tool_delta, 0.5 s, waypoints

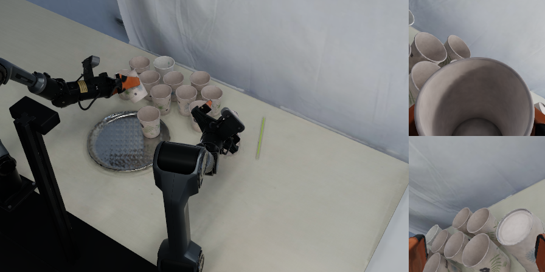R 45 1023 1048, 20 22 96, 68 67 -29, 91. L -220 1027 1193, 83 26 49, 52 -67 -53, 66. Camera 1215, 0 72 69, 100 0 0

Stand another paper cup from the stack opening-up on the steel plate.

R487526502491495456501 L481470487513491542495
